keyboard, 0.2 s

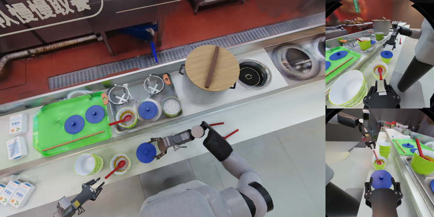R -55 830 70, -88 37 -29, -32 0 95, 70. L -306 823 -85, 57 50 65, 75 1 -67, 24. Camera 845, 0 94 34, 100 0 0

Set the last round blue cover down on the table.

R> d1 r1
